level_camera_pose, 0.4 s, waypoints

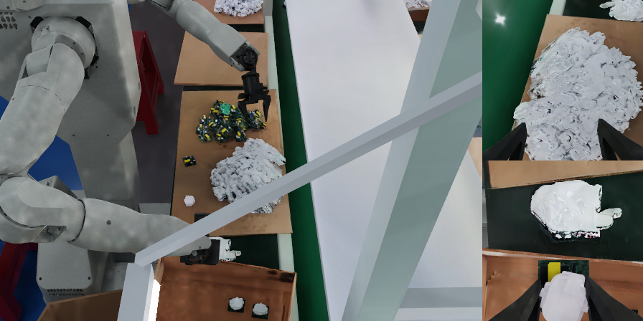R -106 1270 853, 3 89 45, 100 0 -6, 38. L 53 1223 1370, 14 61 -78, -98 0 -17, 62. Camera 1386, 0 72 69, 100 0 0
R474817463503589545600500494038 L513806593514561422402500483062

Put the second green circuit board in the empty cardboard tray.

R477820448505589544599500489031
